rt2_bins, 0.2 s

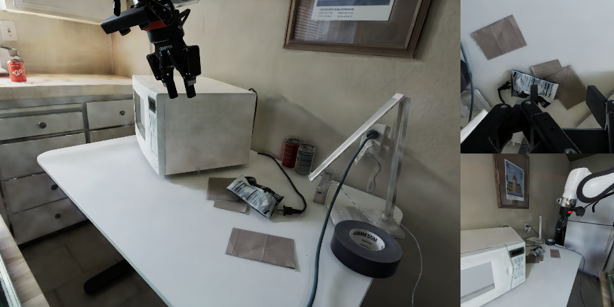R 436 -36 354, 23 -16 -96, -11 98 -19, 56. Camera 64 -515 452, 71 61 -36, 67 -74 8

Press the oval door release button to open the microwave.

0 125 155 105 106 130 140 211
